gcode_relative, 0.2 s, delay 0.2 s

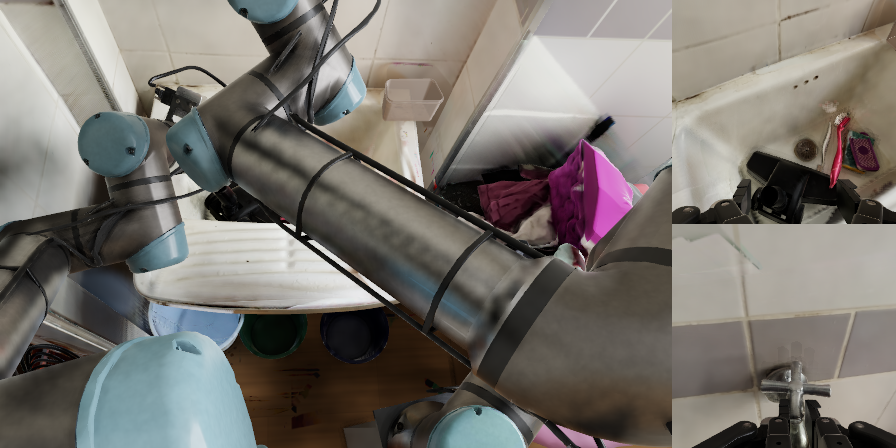R 703 -119 365, 76 -26 -59, -32 -95 0, 17. L 561 47 119, 44 -32 -84, -60 -80 0, 71. Camera 83 7 862, 37 -18 -91, -22 -97 10

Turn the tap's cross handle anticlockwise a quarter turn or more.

T1 G91 G1 X1.3 Y-5.3 Z-0.2 A-3.3 B-0.4 C12.7 S17.1
